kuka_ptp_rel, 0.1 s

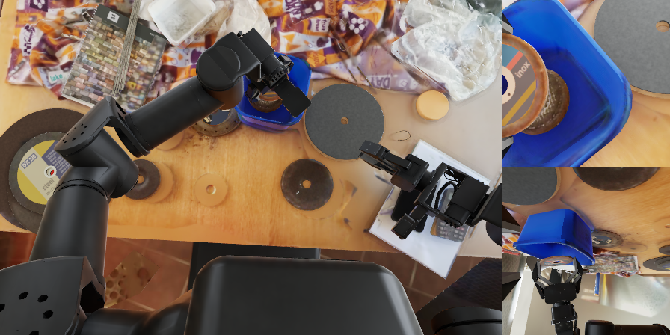R joints 29 -58 -7 -111 57 -42 -8, 329 -213 180, 50 81 -30, 9 30 95, 40. L joints -52 21 -65 -84 -43 9 -77, 505 14 113, 22 -14 -97, -68 69 -26, 93. Camera 154 35 849, 17 1 -99, 9 -100 0

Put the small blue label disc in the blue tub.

R: GRIP(39.9)
L: PTP_REL {A1 0.58, A2 -0.94, A3 -0.78, A4 3.05, A5 -0.30, A6 -0.94, A7 2.32}
L: GRIP(76.3)
